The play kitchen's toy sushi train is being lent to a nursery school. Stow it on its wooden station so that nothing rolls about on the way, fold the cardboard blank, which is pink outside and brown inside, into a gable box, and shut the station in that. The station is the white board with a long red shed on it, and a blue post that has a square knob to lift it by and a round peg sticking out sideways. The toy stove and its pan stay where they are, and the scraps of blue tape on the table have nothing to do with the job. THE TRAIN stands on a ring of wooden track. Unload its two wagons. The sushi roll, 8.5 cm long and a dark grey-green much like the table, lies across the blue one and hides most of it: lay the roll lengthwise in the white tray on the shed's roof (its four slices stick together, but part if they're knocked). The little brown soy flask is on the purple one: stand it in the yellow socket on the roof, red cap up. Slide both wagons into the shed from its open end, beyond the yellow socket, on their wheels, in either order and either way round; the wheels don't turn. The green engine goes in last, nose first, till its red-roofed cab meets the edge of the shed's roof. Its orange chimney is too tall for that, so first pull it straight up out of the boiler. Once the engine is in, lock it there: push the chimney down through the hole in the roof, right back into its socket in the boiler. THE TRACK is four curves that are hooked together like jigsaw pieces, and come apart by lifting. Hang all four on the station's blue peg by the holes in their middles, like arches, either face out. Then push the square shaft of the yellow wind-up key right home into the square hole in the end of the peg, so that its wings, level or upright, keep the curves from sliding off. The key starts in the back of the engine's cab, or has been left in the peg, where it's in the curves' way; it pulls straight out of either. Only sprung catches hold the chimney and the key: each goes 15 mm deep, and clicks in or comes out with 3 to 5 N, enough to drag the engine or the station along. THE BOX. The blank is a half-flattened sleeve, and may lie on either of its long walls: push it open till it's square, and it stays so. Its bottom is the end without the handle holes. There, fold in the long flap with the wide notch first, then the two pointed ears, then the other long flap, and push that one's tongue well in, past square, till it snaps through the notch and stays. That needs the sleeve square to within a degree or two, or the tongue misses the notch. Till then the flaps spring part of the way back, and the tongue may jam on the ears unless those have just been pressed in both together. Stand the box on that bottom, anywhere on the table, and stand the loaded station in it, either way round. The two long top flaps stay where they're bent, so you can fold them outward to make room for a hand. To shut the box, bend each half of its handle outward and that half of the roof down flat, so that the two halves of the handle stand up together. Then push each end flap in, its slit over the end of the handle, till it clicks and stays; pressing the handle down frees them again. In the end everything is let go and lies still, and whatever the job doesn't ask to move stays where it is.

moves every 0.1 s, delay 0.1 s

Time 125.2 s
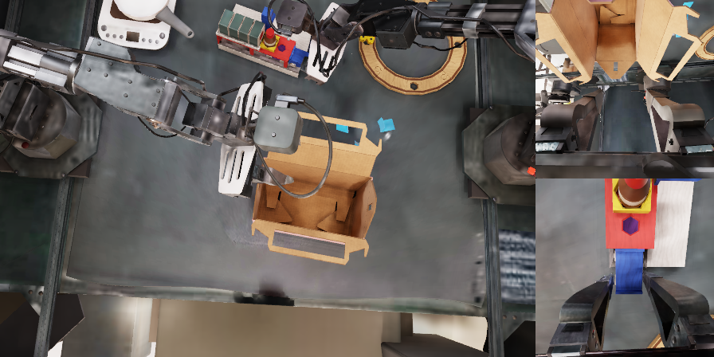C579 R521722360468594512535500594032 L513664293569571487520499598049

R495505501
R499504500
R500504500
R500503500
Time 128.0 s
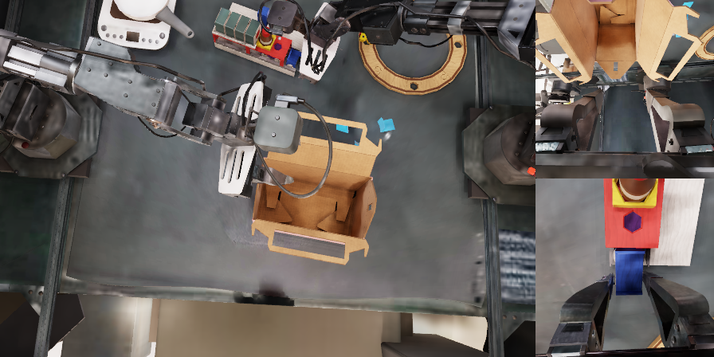C579 R520724360475596508535501594032 L513664293569571487520499598049

R487496506
R489496506
R489496506
R488497507
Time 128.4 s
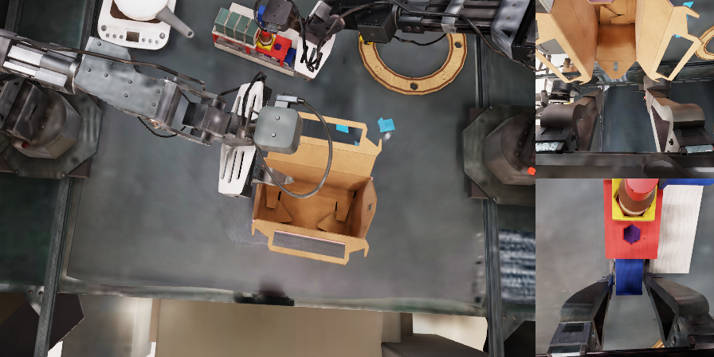C579 R518724361474596508535501594032 L513664293569571487520499598049

R489497505
R492497504
R494498504
R495497504
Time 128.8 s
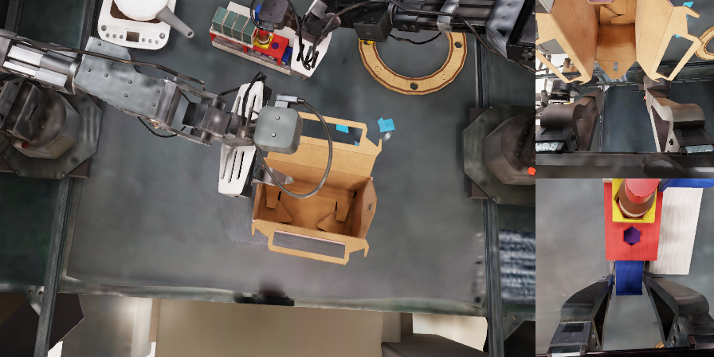C579 R516724362474596508535502594032 L513664293569571487520499598049

R494497503
R494496503
R496497503
R497498502
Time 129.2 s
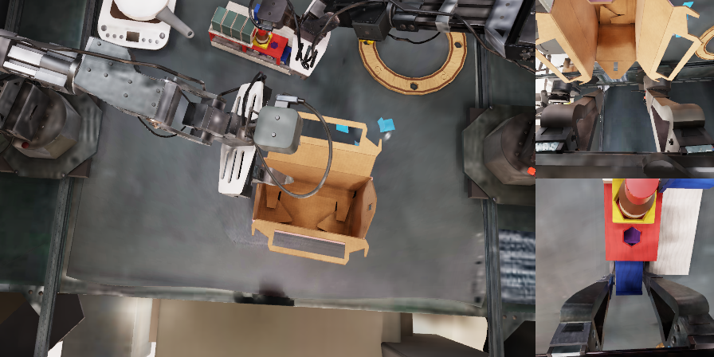C579 R516724362474596508535502594032 L513664293569571487520499598049

R498498502
R499498502
R499498501
R499498500
R499498500
hold
hold
R499498500
hold
R499498501
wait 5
R500495500501500501490
R499491500
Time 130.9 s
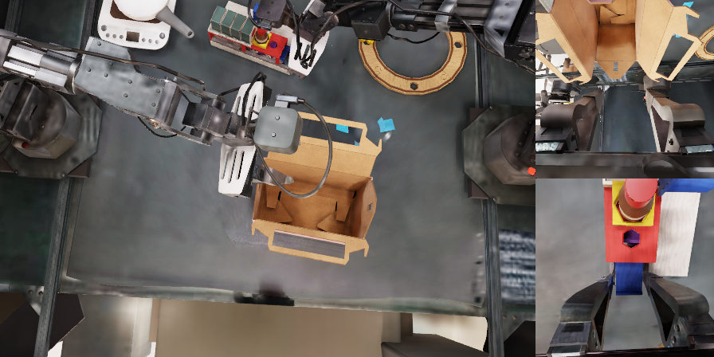C579 R515723363473596509535501594032 L513664293569571487520499598049

R498494500
R497498502
R497501501500500500490
R494501502
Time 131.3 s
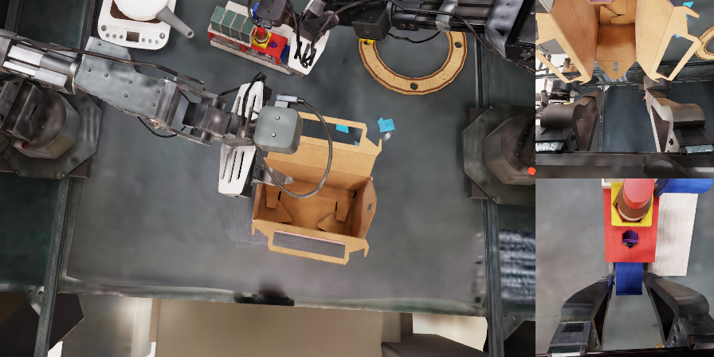C579 R515722363473596509536501593032 L513664293569571487520499598049

R494502503
R496502502
R498502500
R499502500
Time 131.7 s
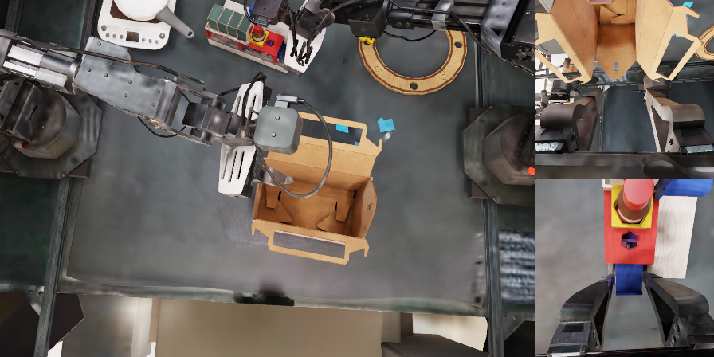C579 R513722364473596509535501593032 L513664293569571487520499598049

R500503500
R500502500
R500502500
hold
hold
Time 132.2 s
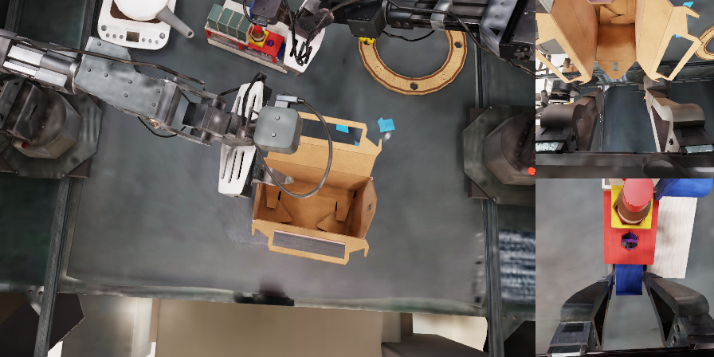C579 R513722364473596509536501593032 L513664293569571487520499598049

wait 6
R500500499500500500514
R500500500500500501513
R500501499500500500509
hold
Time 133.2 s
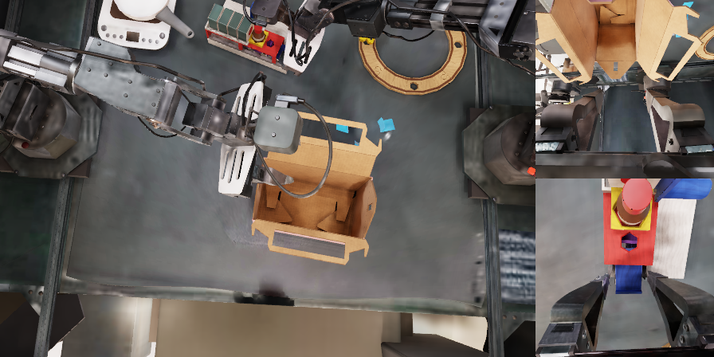C579 R512722364473596509536501593044 L513664293569571487520499598049

hold
R501501499
R509490499
R517478499499501498500
R516466501500502499500
R511461503
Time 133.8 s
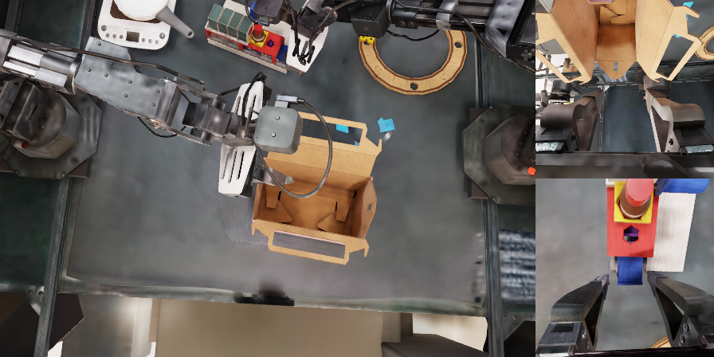C579 R514719363474596509535501594044 L513664293569571487520499598049

R514477504501509496500
R517492505502515492500
R517497506503518491500
R515496505504519491500
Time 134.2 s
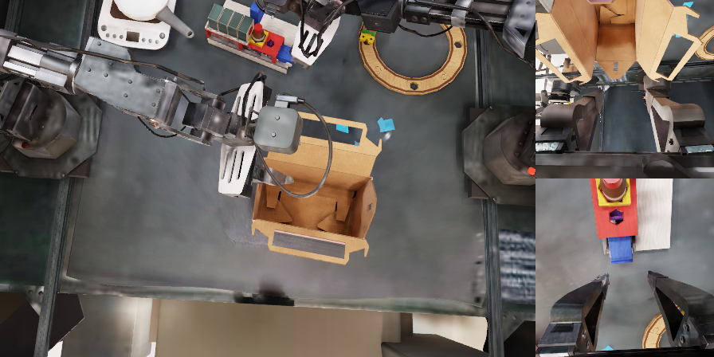C579 R520713363482598511548499588044 L513664293569571487520499598049

R515496505505519492500
R516497506507519492500
R519500506508519492500
R520501505508519492500
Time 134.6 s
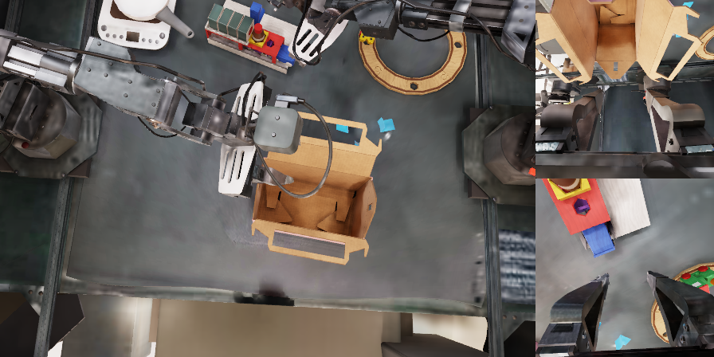C579 R526713364496598519569489572044 L513664293569571487520499598049

R519498505510519494505
R519495506511519496505
R520496506512518497500
R520496506512517497500
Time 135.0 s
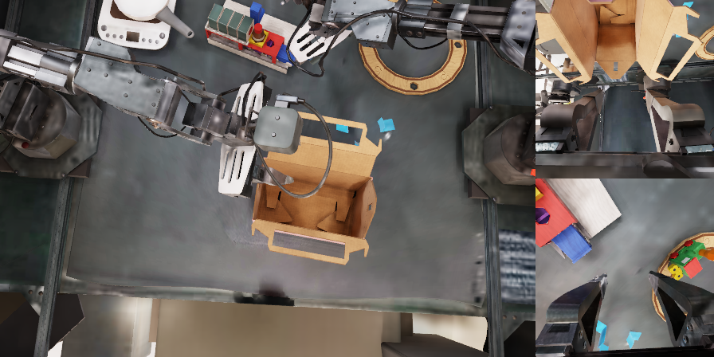C579 R531712366508595529584478550048 L513664293569571487520499598049

R520496506513517498500
R519496506514517499500
R520496506515516500500
R520496506516516501500
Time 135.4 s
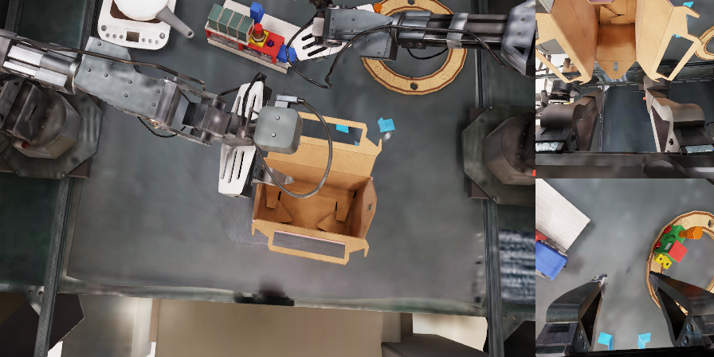C579 R537712367517590540593471525048 L513664293569571487520499598049

R520496506517515503500
R519496506517514503500
R519495506517513505500
R520496507518512505500
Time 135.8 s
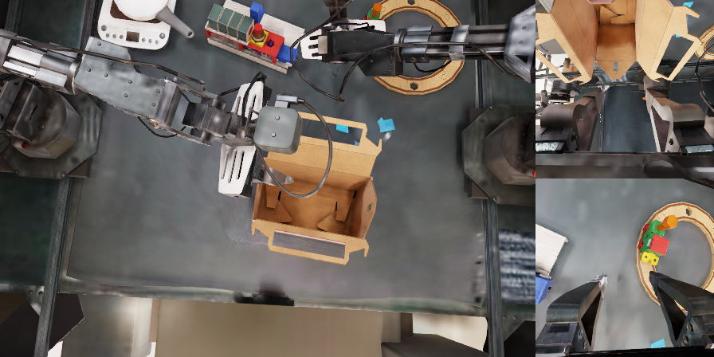C579 R542712369523582553597474499048 L513664293569571487520499598049

R520496506518511506500
R520496506518511507500
R519496506518510509500
R518497507517509509500
